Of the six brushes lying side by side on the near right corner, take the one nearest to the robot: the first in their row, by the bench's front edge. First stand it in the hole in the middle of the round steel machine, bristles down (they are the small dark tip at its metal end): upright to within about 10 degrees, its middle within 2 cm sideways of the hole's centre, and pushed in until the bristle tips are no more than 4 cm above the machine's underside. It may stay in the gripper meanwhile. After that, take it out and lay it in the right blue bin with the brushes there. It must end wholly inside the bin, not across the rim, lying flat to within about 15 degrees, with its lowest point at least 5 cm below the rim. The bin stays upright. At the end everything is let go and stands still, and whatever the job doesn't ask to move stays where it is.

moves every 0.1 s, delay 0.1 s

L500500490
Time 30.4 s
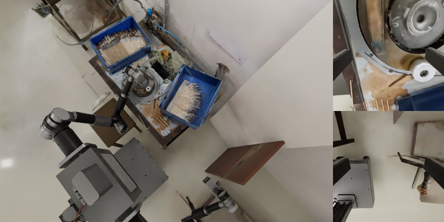C577 R574837201501600501566500425082e534824153 L449836372502600500576498565082e418815307

L502498479
L503499464499503500500e488511486
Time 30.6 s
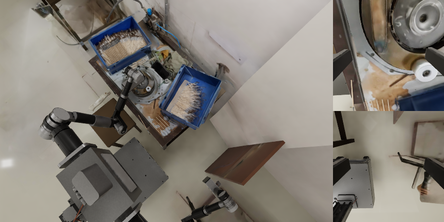C577 R574837201501600501566500425082e534824153 L448836368503600501576498565082e417816305

L503501454499504501500e483515483
L500507447499506502476
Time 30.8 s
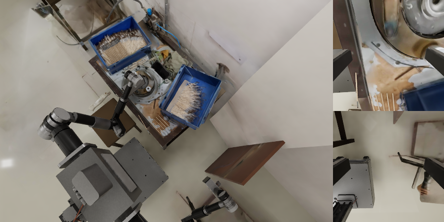C577 R574837201501600501566500425082e534824153 L449836359502600500577499564082e415819301

L501510441498508501476
L502516440497508501478e477516469
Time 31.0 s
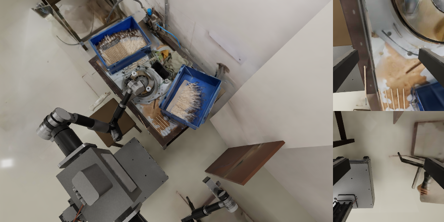C577 R574837201501600501566500425082e534824153 L449838347501600498580500560060e411822294

L502521442497508501484e471516474
L502524452498507502493
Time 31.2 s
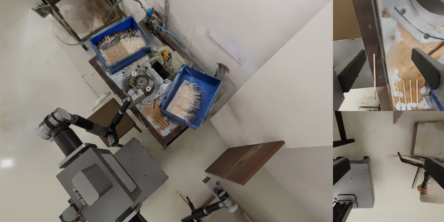C577 R574837201501600501566500425082e534824153 L449842335500600496583502556047e406825287

L503524458498504501500
L504518470e478509491
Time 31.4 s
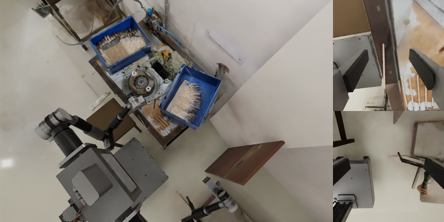C577 R574837201501600501566500425082e534824153 L450848325499600494584504554045e399828281

L503513480e478509505
L501507493
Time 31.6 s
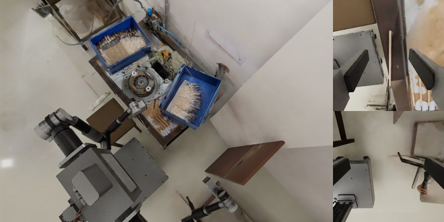C577 R574837201501600501566500425082e534824153 L450850322499600495584504554044e397829281

L501502497
hold
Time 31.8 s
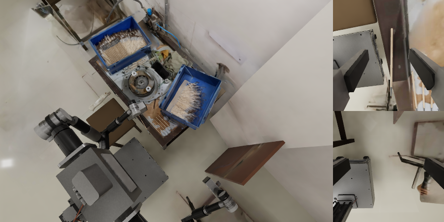C577 R574837201501600501566500425082e534824153 L450851321499600494584504554044e395829282

L501498499
L501498499
hold
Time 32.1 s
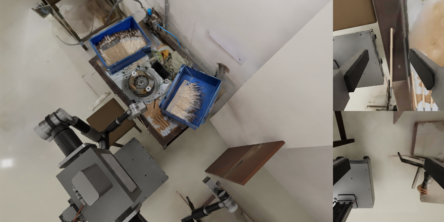C577 R574837201501600501566500425082e534824153 L450851321499600494585504553044e395829282

hold
hold
L506505491500501500471
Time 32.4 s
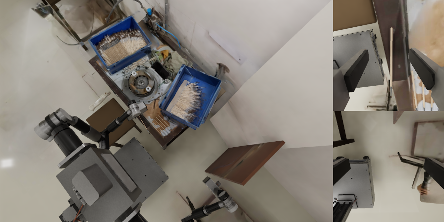C577 R574837201501600501566500425082e534824153 L450851321499600494585504553044e395829281

L512510483499500499471
L517517475497500496490e485505496
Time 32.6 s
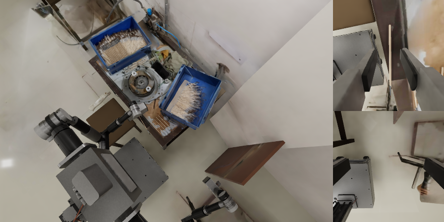C577 R574837201501600501566500425082e534824153 L453853318500600494585503553018e394829280

L519522470496500494500e478507499
L510521480498501497500
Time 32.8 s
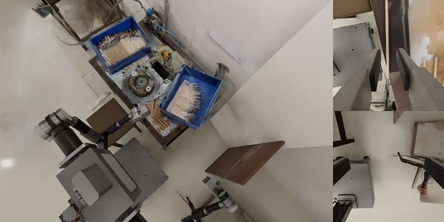C577 R574837201501600501566500425082e534824153 L458857312505600492585500553016e391830279

L504518490
L502509496e491503509
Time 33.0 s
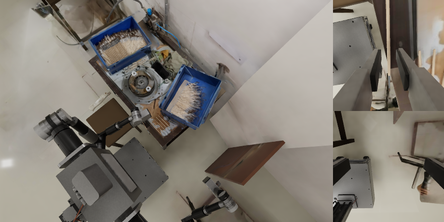C577 R574837201501600501566500425082e534824153 L459861309506599490585500552016e388831279

L500502498e494503511
L499501501
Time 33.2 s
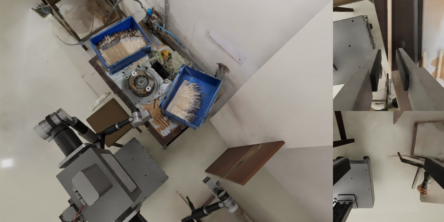C577 R574837201501600501566500425082e534824153 L459862309505599490585501552016e387832280

hold
hold
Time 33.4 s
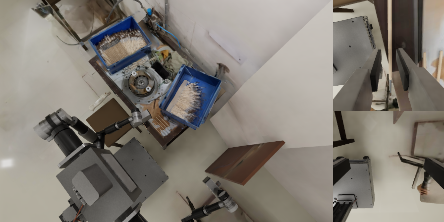C577 R574837201501600501566500425082e534824153 L459862309505599490585501552016e387832281

L500500501
L501502501
L501503500e492503518
L500504500e489504523
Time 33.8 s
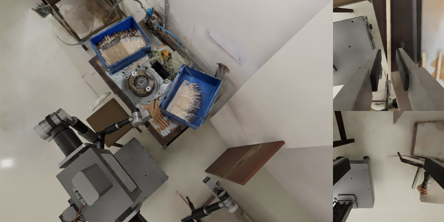C577 R574837201501600501566500425082e534824153 L459863309505599490585501553016e385832285

L499505503
L500506501
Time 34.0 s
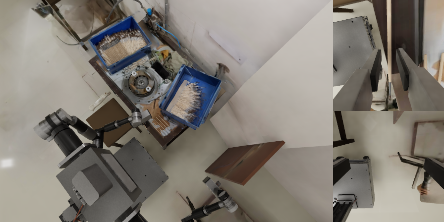C577 R574837201501600501566500425082e534824153 L459863309505599491585500553016e384833287

L500507500
L499507500e490502516
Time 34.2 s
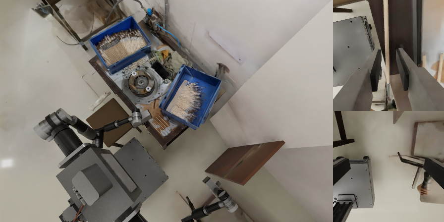C577 R574837201501600501566500425082e534824153 L460864310506599491585500553016e383833288

L499504500e492502517
L499501502
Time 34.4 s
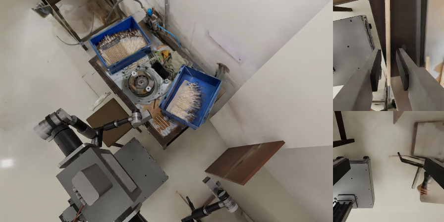C577 R574837201501600501566500425082e534824153 L459865309506599490585500553016e382833291

L500500501500500500495
L500500500500500500495
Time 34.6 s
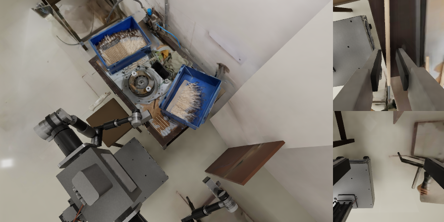C577 R574837201501600501566500425082e534824153 L460865309506599490585500553013e382833291

L500500500500499500495
L499501500500500500495
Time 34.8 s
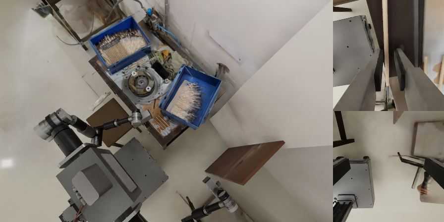C577 R574837201501600501566500425082e534824153 L460865309506599490585500553008e382833291

L500500500500500500495
L500500500500500500495
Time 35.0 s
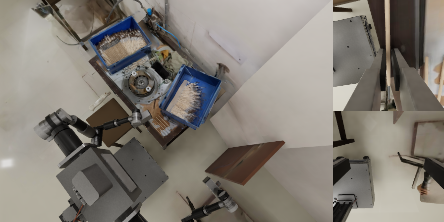C577 R574837201501600501566500425082e534824153 L459865309506599490585500553003e382833291

hold
hold
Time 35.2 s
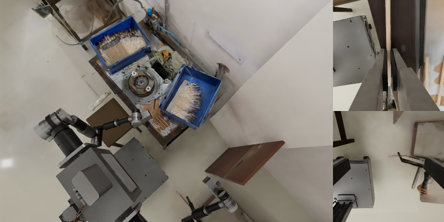C577 R574837201501600501566500425082e534824153 L459865309506599490585500553003e382833291

hold
L500500500500500500508
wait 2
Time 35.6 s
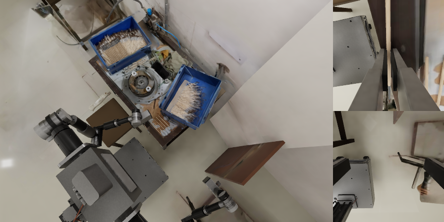C577 R574837201501600501566500425082e534824153 L459865309506599490585500553003e382833291

hold
L500489503
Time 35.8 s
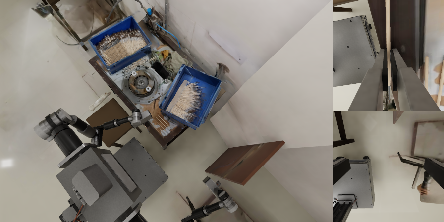C577 R574837201501600501566500425082e534824153 L459865309506599490585500553003e382833291

L500479506501501501500
L501475511504507502500
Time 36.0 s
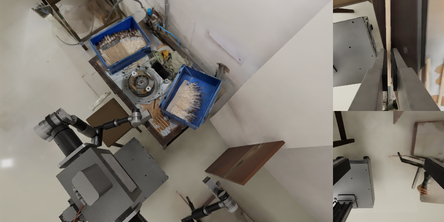C577 R574837201501600501566500425082e534824153 L459860311503600492586501551003e385832293

L502475515507512503500e515494533
L502477520510514504500e514492539
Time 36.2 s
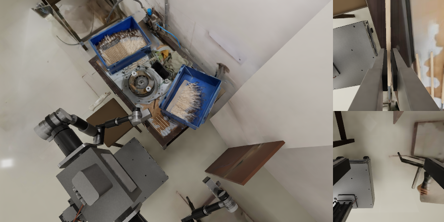C577 R574837201501600501566500425082e534824153 L459856313501600495590501545003e387831298

L501478523513515504500
L501479523514515504500
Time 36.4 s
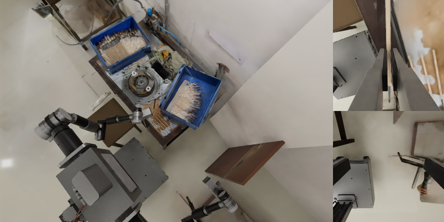C577 R574837201501600501566500425082e534824153 L459851319497600506595500532003e390829307

L501480523515515504500
L501480524516515503500
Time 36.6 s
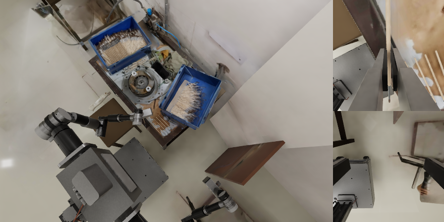C577 R574837201501600501566500425082e534824153 L459847323496598518598500521003e392827314

L501481525516514502500
L501481526516514502500
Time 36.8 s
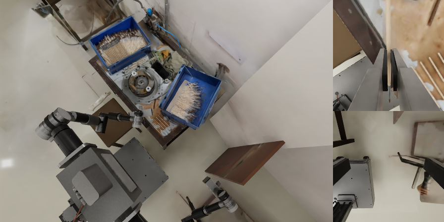C577 R574837201501600501566500425082e534824153 L459843329497595530599500511003e392825321

L501480527516514501500
L501478529517513500500e496493520
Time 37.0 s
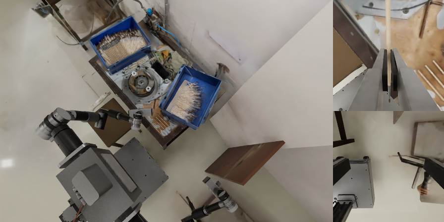C577 R574837201501600501566500425082e534824153 L459840333499592538600500503003e392823325

L500477531518511500500e493495516
L499477532518506499500
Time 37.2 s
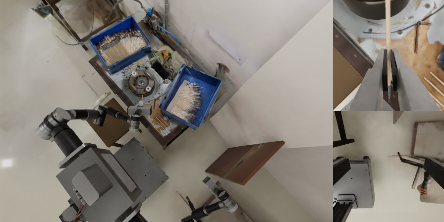C577 R574837201501600501566500425082e534824153 L459835340503586550600500494003e391822330

L499475535520503499500
L499474535521501499500e493494514
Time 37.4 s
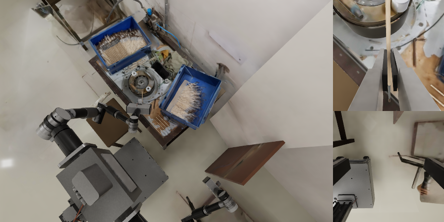C577 R574837201501600501566500425082e534824153 L459828350505575566600500492003e390819335

L499475535521501498500e490499508
L497479532521500498500
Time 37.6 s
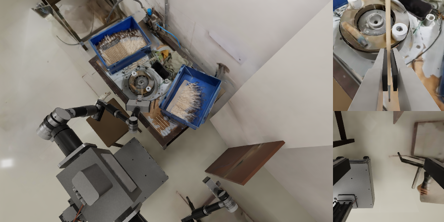C577 R574837201501600501566500425082e534824153 L460824355507567574600499491003e388818338

L496480532521500499500
L497483532521500499500e481499509
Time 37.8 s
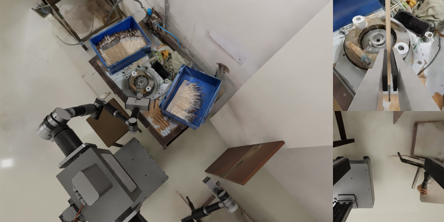C577 R574837201501600501566500425082e534824153 L459818364508551586600500491003e384817341

L496485532521500498500e477504502
L494493529520500499500
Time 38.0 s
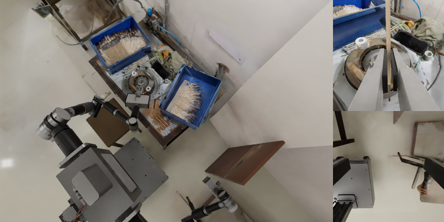C577 R574837201501600501566500425082e534824153 L458816369509540591600499491003e381817343

L494495530520500499500
L493504532517500499500e471503501
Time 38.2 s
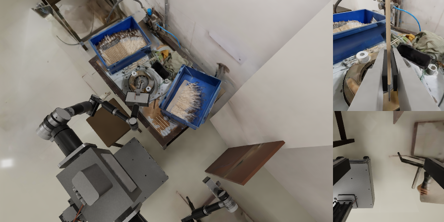C577 R574837201501600501566500425082e534824153 L457814375509526596600499491003e375817344

L491511533513499499500e468508493
L490516525507499500500
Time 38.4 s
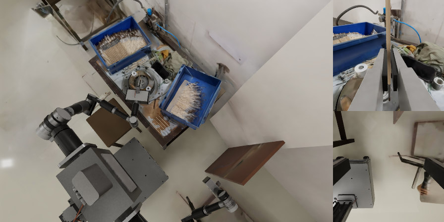C577 R574837201501600501566500425082e534824153 L456817382509516598600500491003e370817345

L494515518
L497508509e490507490
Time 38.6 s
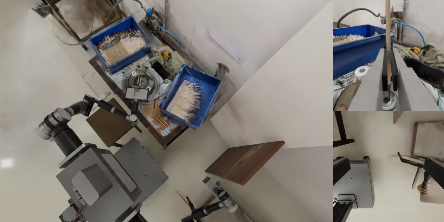C577 R574837201501600501566500425082e534824153 L455819386509514599600499491003e366818344

L498502502e495508488
L498502499
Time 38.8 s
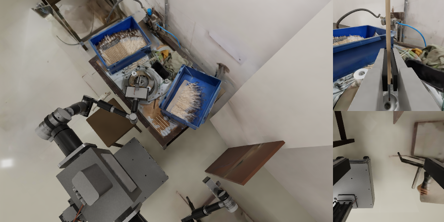C577 R574837201501600501566500425082e534824153 L454820386509514599600500491003e365819343

hold
hold
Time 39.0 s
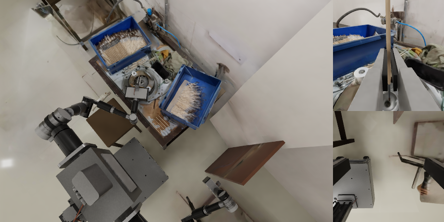C577 R574837201501600501566500425082e534824153 L454820386509514599600500491003e364819342

hold
L499507504
L497515507
L497517505e490511481
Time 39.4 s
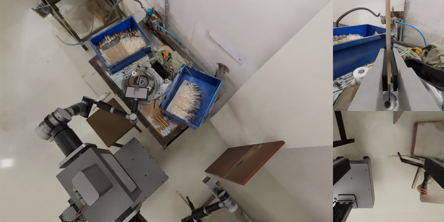C577 R574837201501600501566500425082e534824153 L454823388509514599600499491003e363820341

L498517503e491514475
L497517501
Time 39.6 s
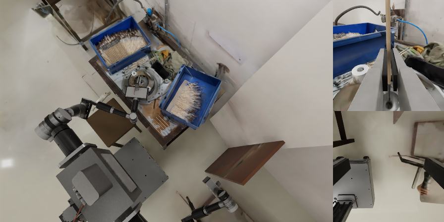C577 R574837201501600501566500425082e534824153 L454827389509514599600500491003e361822337

L498514500
L499513500e497507486
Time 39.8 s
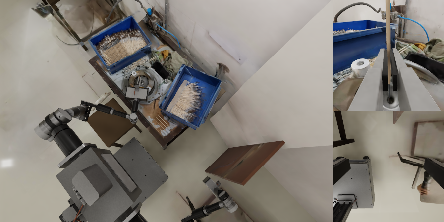C577 R574837201501600501566500425082e534824153 L453830389509514599600500491003e360824334

L500514500e497508483
L499515499
